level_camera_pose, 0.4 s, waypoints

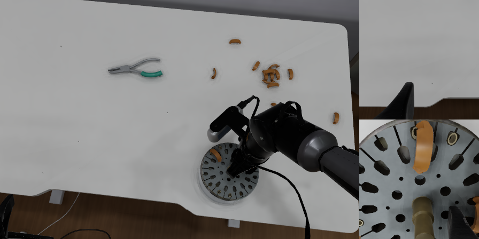R 149 674 150, 1 100 -1, 73 0 68, 29. L -326 508 45, 3 68 74, 100 5 -8, 100. Camera 787, 0 94 34, 100 0 0
R537669288501600499573500568029 L419627261503568574600505492100

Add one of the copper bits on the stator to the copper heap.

R537669288501600499573500568000
